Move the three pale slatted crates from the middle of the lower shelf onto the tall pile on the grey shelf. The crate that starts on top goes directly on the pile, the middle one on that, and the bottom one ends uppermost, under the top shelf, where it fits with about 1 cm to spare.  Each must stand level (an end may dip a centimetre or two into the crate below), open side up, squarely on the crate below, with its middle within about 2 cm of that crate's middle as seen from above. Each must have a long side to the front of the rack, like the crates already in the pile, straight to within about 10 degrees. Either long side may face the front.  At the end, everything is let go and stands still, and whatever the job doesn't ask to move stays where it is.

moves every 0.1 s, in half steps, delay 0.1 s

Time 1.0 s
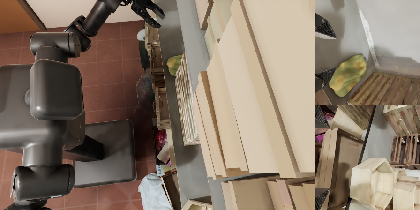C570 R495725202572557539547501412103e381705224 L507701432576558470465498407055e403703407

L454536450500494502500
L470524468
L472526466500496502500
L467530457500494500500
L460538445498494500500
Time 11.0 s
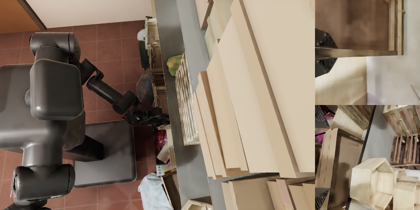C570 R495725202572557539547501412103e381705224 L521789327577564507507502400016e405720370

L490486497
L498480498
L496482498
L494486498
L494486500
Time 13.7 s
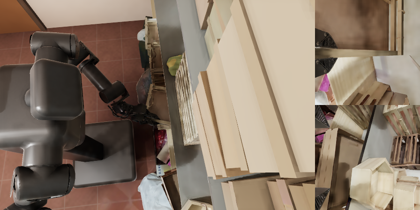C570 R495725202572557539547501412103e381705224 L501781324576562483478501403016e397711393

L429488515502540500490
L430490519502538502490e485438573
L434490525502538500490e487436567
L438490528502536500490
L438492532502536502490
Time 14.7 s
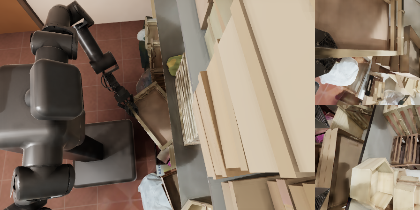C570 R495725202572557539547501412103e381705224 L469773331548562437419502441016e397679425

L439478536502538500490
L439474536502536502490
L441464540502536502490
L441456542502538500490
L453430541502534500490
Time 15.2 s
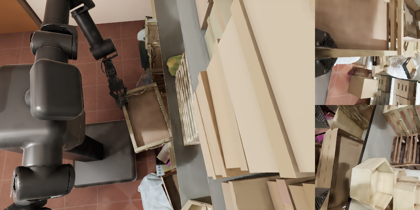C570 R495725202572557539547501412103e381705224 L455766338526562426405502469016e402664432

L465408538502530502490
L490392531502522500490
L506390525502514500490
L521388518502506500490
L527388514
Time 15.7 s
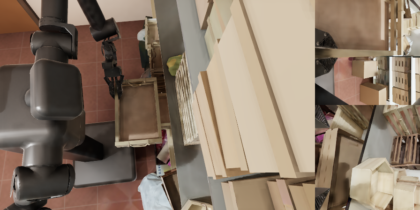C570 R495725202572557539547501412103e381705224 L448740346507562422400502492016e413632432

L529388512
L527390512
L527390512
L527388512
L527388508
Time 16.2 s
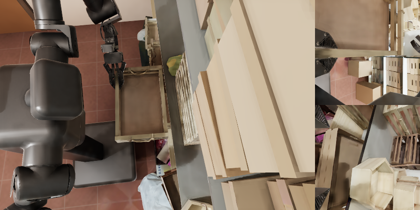C570 R495725202572557539547501412103e381705224 L455711347506562422400501493016e415602420

L528388506
L524386504
L524386502
L522388500502498496490
L522388498502496496490
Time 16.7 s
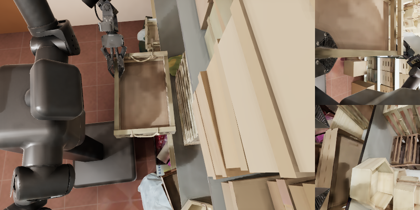C570 R495725202572557539547501412103e381705224 L459682347506561421400500492016e406581398

L520386497504496496490e418472412
L520386497504498496490e407490429
L521380493502498494490
L522380496502498494490
L539390493504494494490e442512474
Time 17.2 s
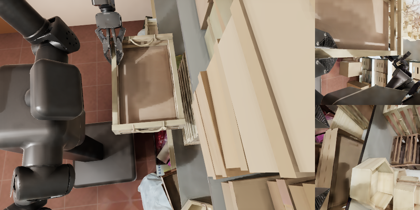C570 R495725202572557539547501412103e381705224 L463653345507562421400500491016e390575378

L553396488502490496490e454516501
L562420476498490494490
L568458475500486494490
L570478477500484500490e519498519
L547484485500490500490e505508542
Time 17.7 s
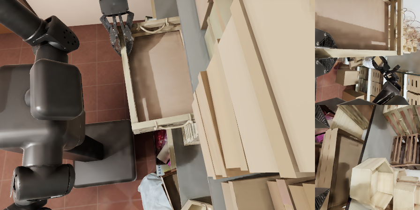C570 R495725202572557539547501412103e381705224 L477636341516563424402501480016e385575373

L548484479496492496490
L564490477498486498490
L570494477498484500490e534498527
L549498484500488500490e521506544
L540488481496494498490
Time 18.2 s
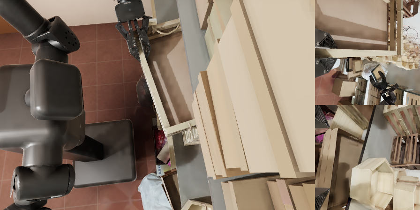C570 R495725202572557539547501412103e381705224 L490636336525564428405502468016e390575378

L541488483496492498490
L539492487496492500490e523500520
L533494490498494500490e518504525
L527488488496496498490
L523490492496494498490
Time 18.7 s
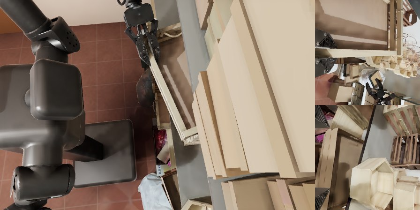C570 R495725202572557539547501412103e381705224 L498636333530564429407502463016e395575383

L521492493
L518492495e511504519
L518490495498496500490e510506523
L519486493
L517486491496496498490
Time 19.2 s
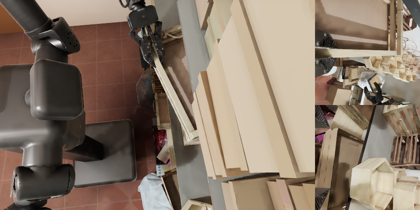C570 R495725202572557539547501412103e381705224 L502636332532564430408502460016e397575385

L512488495
L508490497
L506492498e503504508
L506492498e503504510
L506488498
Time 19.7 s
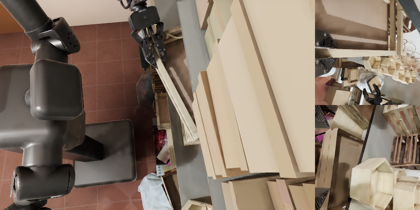C570 R495725202572557539547501412103e381705224 L503636332533563430409502459016e398576385

L506488498
L504492498
L500496498
hold
hold
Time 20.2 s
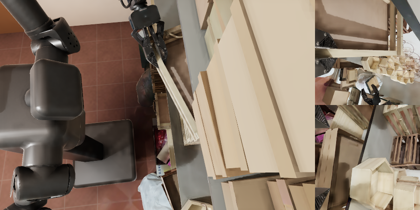C570 R495725202572557539547501412103e381705224 L504635331533562429409502459016e399576386

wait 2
L510508503
L520516503500502502490
L530526506500502504490
L532532506500500506490
L524534504
L516534503
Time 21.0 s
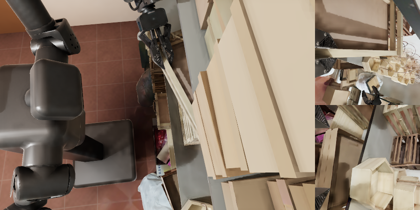C570 R495725202572557539547501412103e381705224 L509640332532563429409500459016e406576388

L508528501e519508519
L502526500e513508519
L498516498500502502523
L498508498500502502523
L498506500502500502519
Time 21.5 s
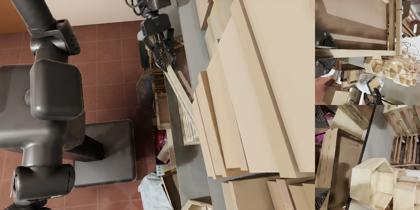C570 R495725202572557539547501412103e381705224 L511644333532563429409500459025e409577390

L494510502502500502507
L494510502
L494510502
L498508502
L498506502
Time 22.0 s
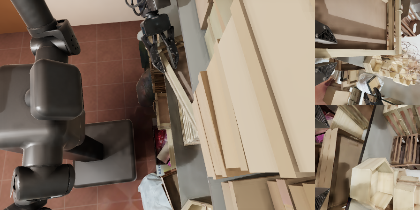C570 R495725202572557539547501412103e381705224 L511644332531563429409500459037e409577390

L493494514
L488480525
L483458539
L478446549
L476440552
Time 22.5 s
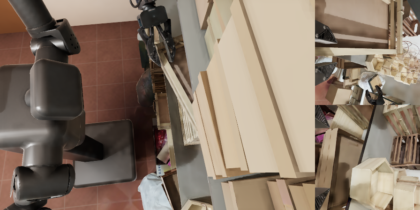C570 R495725202572557539547501412103e381705224 L507640338530564429409498460037e404577391

L474438554
L458454527491494491500e432528531
L442472500483490487500e405546541
L447484488485494491500
L456498475481492487500
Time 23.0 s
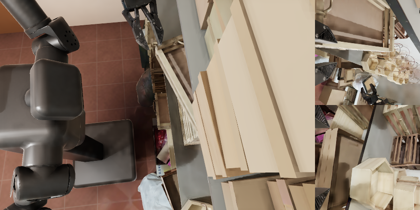C570 R495725202572557539547501412103e381705224 L497631345536558427410499455037e389583396

L453514462475488484500
L458512467481494489500
L486522469483492487500
L506536468481490487500
L499542466480494493500
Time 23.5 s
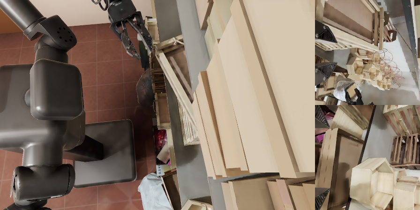C570 R495725202572557539547501412103e381705224 L492635339550540423416502446037e376594403

L497520480488496495500e505534536
L499518484490498495500e507532537
L505516482488496493500
L503520482488496497500
L501518486492498497500
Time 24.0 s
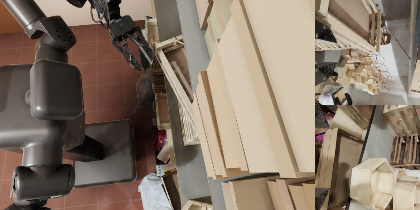C570 R495725202572557539547501412103e381705224 L493642334556529422419502442037e378601411

L501514488492498497500
L503512490492498497500e514524525
L501512490494500498500e512524525
L501508490494500498500
L501506490494498498500
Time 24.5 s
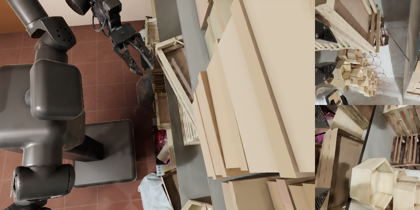C570 R495725202572557539547501412103e381705224 L494645332558523422420501440037e381606417

L501508492
L500504494
hold
hold
hold
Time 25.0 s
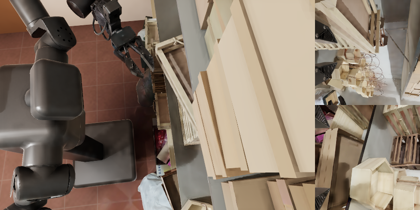C570 R495725202572557539547501412103e381705224 L494647331559521422420500440037e383608419

hold
L516500507
L529502514
L539506521498498500500
L540506523496498498500
L542504527494496498500
L546500531494494496500
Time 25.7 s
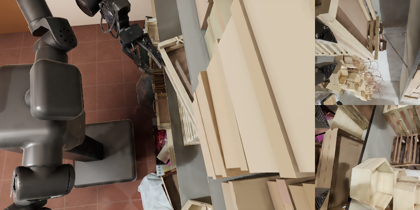C570 R495725202572557539547501412103e381705224 L502647335560519423421501439037e390611423

L546500531494494496500
L546500529494494496500
L546500527494494496500
L546500527492494495500e528546522
L546500525492494495500e528548522
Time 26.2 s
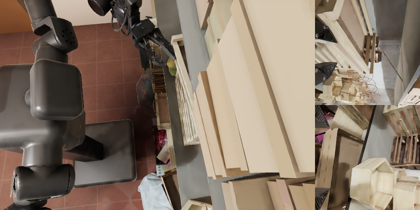C570 R495725202572557539547501412103e381705224 L513647342565513425424501435037e397618428

L541500519494494498500
L527502512
L521502510498498498500
L521500512498498498500
L519500509496498498500
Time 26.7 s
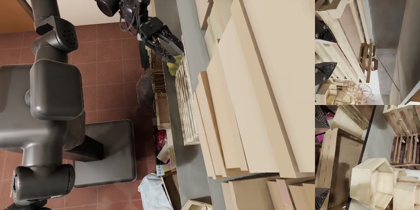C570 R495725202572557539547501412103e381705224 L521647346568508427427500432037e402626431

L516500507
L514502507498498498500
L512502507
L512500505
L514500505498498500500
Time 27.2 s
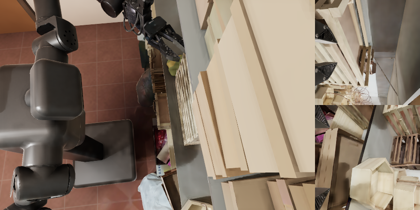C570 R495725202572557539547501412103e381705224 L525647348569506428428500431037e404630432

L510500505
L506502504
L502500502
hold
hold
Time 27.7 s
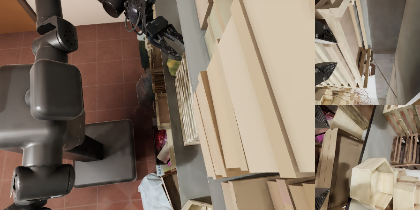C570 R495725202572557539547501412103e381705224 L526647349569505428428500430037e405631433

L488514501502498500518
L474526500502496502518
L458542499502496504513
L448550500502494504500
L462540503502496506500
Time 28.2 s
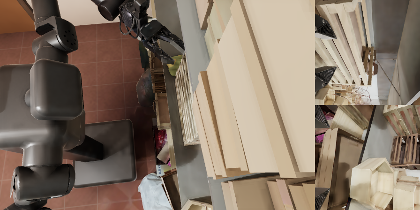C570 R495725202572557539547501412103e381705224 L520652349571506430430500428054e402626431

L462540501502496506500
L454542501502494504500
L446556500502494506500
L466536501502496504500
L470540504502496506500
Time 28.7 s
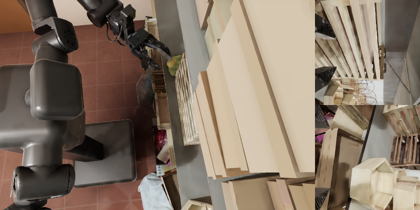C570 R495725202572557539547501412103e381705224 L510662349574509434433499426054e397620429

L460548501502494506500
L454564503501492510500
L468542502500494506500
L474544502500494506500
L470556502501492508500
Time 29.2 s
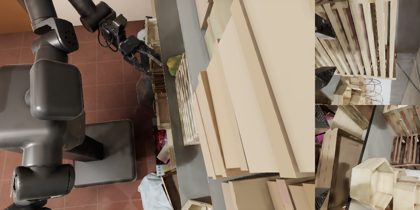C570 R495725202572557539547501412103e381705224 L501673349577514438437498422054e396619428

L466568499501490510500
L476544498500494506500
L480546499500494506500
L482560503501490508500
L478574500501490510500
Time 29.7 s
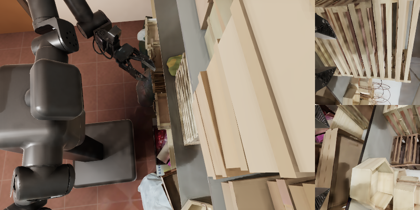C570 R495725202572557539547501412103e381705224 L495687350581519444444497418054e397624430

L484550499499494508500
L490552499499492508500
L492564503501490508500
L488574499501490510500
L492550499501492508500
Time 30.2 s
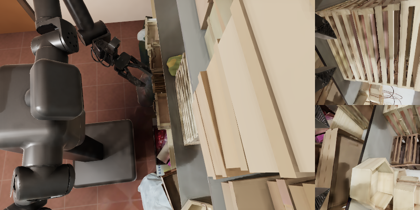C570 R495725202572557539547501412103e381705224 L492702351584526451451495413054e400634433

L492550495499492508500
L492564497501490508500
L488576495501490510500
L492548493502494506500
L493550491501492508500
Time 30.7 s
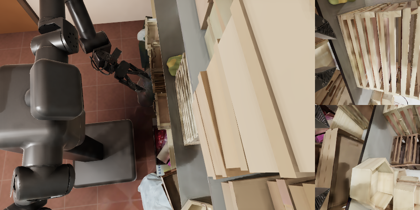C570 R495725202572557539547501412103e381705224 L491717351586532459459494409054e403647434

L493562491501488508500
L489574485501488510500
L491550487501494508500
L491546485501494508500
L493562487503488508500
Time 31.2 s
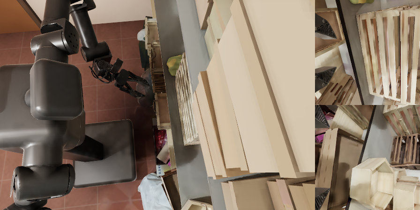C570 R495725202572557539547501412103e381705224 L489730349586538467467493406054e405658433

L489572479501488510500
L491548481500492506500
L491546481499492508500
L491560479501490510500
L490570473503488510500
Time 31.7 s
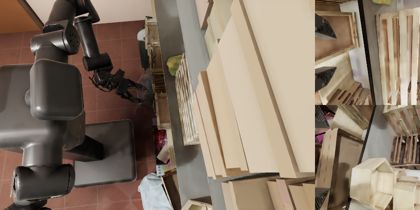C570 R495725202572557539547501412103e381705224 L488746347586546478478494403054e407673429

L491548479502492506500
L490546475499492508500e492550473
L490560477501488510500e491560463
L488568469501486512500
L492546477501492508500
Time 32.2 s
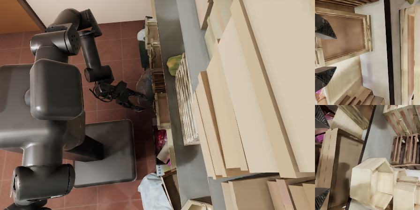C570 R495725202572557539547501412103e381705224 L486761342584553488488496401054e407688421

L494542475502492506500
L494558475503488508500
L491562465501488510500
L494542473502490506500
L495534480502492504500
